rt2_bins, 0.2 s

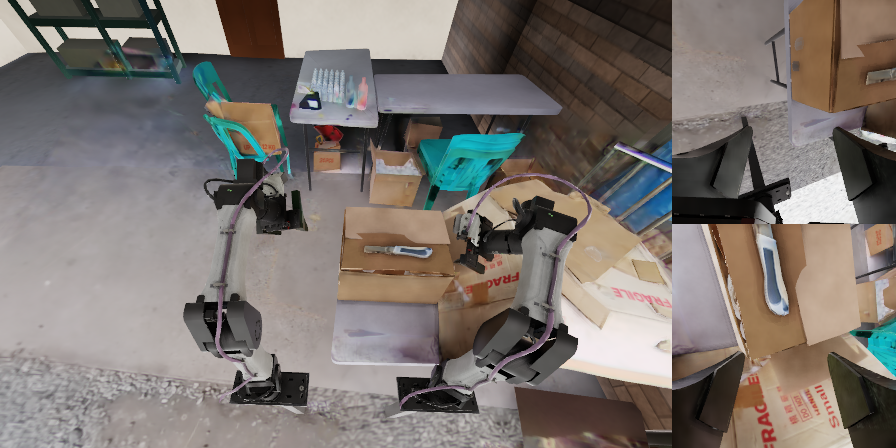R 323 -283 343, 43 60 -67, 90 -24 37, 86. L 363 188 352, 49 -37 -79, -10 -92 37, 86. Camera -93 44 958, 62 2 -79, 4 -100 0

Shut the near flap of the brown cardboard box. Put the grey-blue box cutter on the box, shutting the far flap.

0 129 129 127 127 129 127 0 128 128 128 128 128 128 0
